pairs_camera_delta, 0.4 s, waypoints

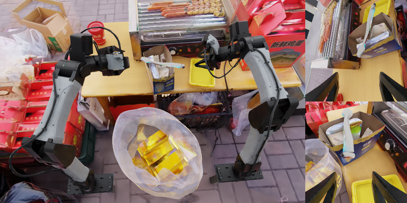R 208 -186 799, -77 8 64, 30 -84 46, 54. L -120 -170 726, 65 -27 71, 13 96 25, 63. Camera 816, -2 -48 -88

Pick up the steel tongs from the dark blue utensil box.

R: position x=-9 y=+0 z=-8 rotation rx=+0.1 ry=-2.8 rz=-0.8 grip=-1 | L: position x=+9 y=-1 z=-9 rotation rx=+0.9 ry=+1.9 rz=+2.0 grip=-1
